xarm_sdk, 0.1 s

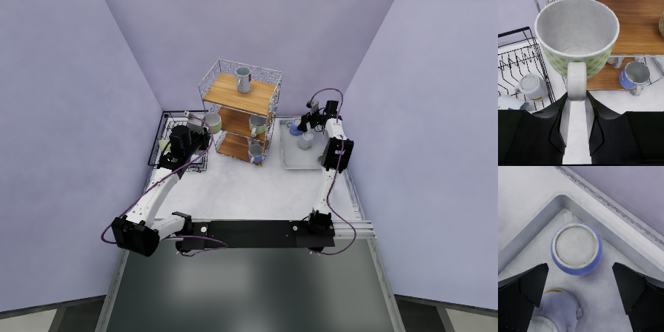R 608 -342 103, 64 57 -51, 66 -75 -2, 91. L 353 186 305, 90 -33 -29, -35 -94 -2, 17. Camera -181 -1 956, 50 0 -87, -1 -100 -1
right.set_servo_cartesian([608.4, -342.2, 102.6, -178.1, -59.0, 39.5])
right.set_gripper_position(846)
left.set_servo_cartesian([352.6, 186.0, 305.5, -176.6, -73.0, -23.7])
left.set_gripper_position(158)

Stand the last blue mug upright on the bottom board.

right.set_servo_cartesian([628.6, -321.2, 82.2, -178.7, -59.1, 40.2])
right.set_gripper_position(850)
left.set_servo_cartesian([381.8, 171.5, 315.1, -178.6, -76.3, -22.2])
left.set_gripper_position(0)
